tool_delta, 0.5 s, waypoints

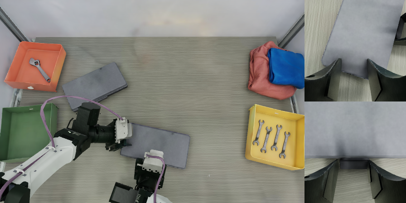R -6 842 82, 17 59 79, 98 0 -21, 48. L -88 806 176, 84 54 8, 10 0 -100, 45. Camera 863, 0 93 37, 100 0 0

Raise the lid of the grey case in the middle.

R497503493499445497485 L487506502499494495499
